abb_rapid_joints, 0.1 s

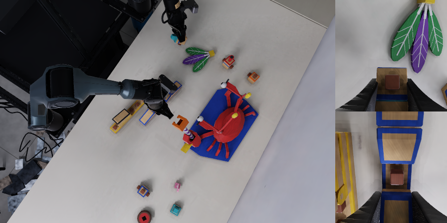R joints 44 122 -80 3 54 -40, 295 -34 38, 0 2 -100, 99 -16 0, 31. L joints 0 67 -17 -42 22 -14, 218 261 67, 44 -18 -88, 69 -56 46, 31. Camera 453 -195 964, -12 18 -98, 84 55 0
T_ROB_R: MoveAbsJ [44.3,121.6,-80.4,3.4,53.5,-40.5], vmax, fine, tool0;
T_ROB_R: g_MoveTo 30.8;
T_ROB_L: MoveAbsJ [-0.1,66.6,-16.6,-42.4,21.5,-13.5], vmax, fine, tool0;
T_ROB_L: g_MoveTo 30.8;

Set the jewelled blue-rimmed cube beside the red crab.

T_ROB_R: g_MoveTo 0.0;
T_ROB_L: MoveAbsJ [-1.4,64.5,-15.4,-39.5,14.0,-8.5], vmax, fine, tool0;
T_ROB_L: g_MoveTo 0.0;
